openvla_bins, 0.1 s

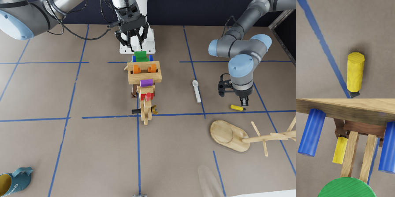R -54 -232 562, 13 50 86, -94 33 -4, 42. L 524 15 673, 58 47 66, 24 -88 41, 34. Camera 703, 5 -41 -91

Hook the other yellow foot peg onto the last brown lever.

128 128 128 128 128 128 122 128 128 129 128 126 129 100
